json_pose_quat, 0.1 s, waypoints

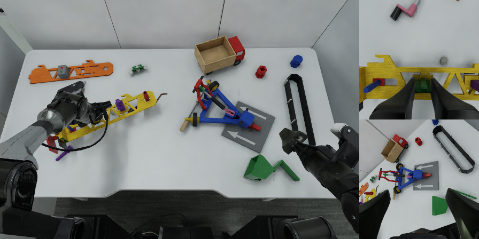R 196 -275 260, 71 11 -70, -35 -80 -49, 90. L 341 296 93, 28 10 -95, 43 -90 3, 24. Camera 2 -3 847, 40 2 -92, 1 -100 -2
{"right": {"position": [0.196, -0.275, 0.260], "rotation": [0.171, -0.881, 0.267, -0.351], "gripper": 0.090}, "left": {"position": [0.341, 0.296, 0.093], "rotation": [0.018, -0.963, -0.222, -0.151], "gripper": 0.024}}

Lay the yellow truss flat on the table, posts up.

{"right": {"position": [0.197, -0.275, 0.260], "rotation": [0.171, -0.882, 0.266, -0.348]}, "left": {"position": [0.328, 0.262, 0.100], "rotation": [0.007, -0.970, -0.180, -0.165], "gripper": 0.000}}
